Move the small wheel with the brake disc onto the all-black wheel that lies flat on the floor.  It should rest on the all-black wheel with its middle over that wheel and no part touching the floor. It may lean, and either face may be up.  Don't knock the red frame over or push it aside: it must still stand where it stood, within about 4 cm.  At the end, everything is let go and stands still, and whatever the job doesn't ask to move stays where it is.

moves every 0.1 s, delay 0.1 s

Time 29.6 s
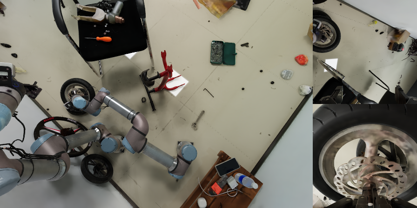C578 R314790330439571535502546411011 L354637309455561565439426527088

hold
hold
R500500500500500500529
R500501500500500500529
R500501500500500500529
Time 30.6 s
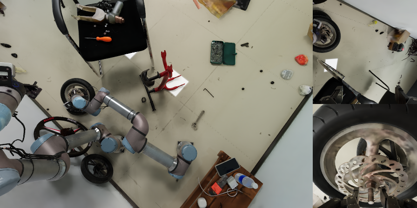C578 R314789330439571535502546411040 L354637309455561565439426527088

R501503500
R501502500
hold
hold
hold
R502491498500500500518
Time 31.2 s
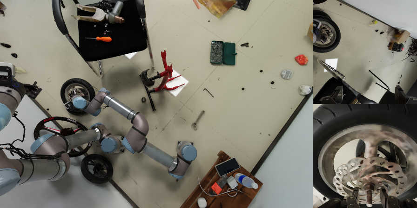C578 R314790330439571535503546411040 L354637309455561565439426527088

R504484495500500500518
R507473491500500500540
R509464487500500500540
R513448485500500500535
R517434484500500500530
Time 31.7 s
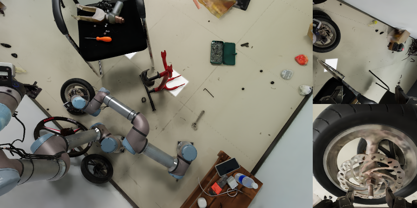C578 R315785329439571535503546411065 L354637309455561565439426527088

R520423485500500500517
R522416485500500500508
R517434488
R512454492
R507472495
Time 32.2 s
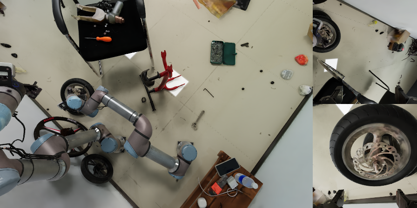C578 R321765324439571535503546411088 L354637309455561565439426527088

R504484497
R502492499
R500498500
R499502501
R498504501
